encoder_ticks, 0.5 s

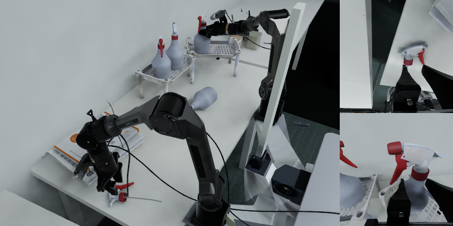R joints -42 101 -62 -70 -38 52, 438 -532 234, 95 -11 -29, -11 -99 2, 53. L joints 19 108 -70 -2 68 -1, 285 377 72, -19 -7 -98, 33 -94 0, 39. Camera -174 795 834, 41 -67 -62, -85 -52 0
1568,3201,1344,1251,1619,2637,53,2261,3279,1250,2020,2821,2039,39

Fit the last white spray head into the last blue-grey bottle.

1537,3167,1388,1239,1588,2633,54,2260,3300,1293,2017,2760,2040,39
